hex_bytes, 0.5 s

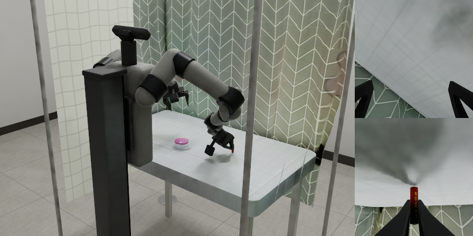R 259 788 1748, 57 76 31, -49 1 87, 10. L 10 655 1974, 30 95 11, -96 30 2, 89. Camera 824, 0 34 94, 100 0 0

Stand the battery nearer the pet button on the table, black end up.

80A7FD813812801806AD680080080080080080001A
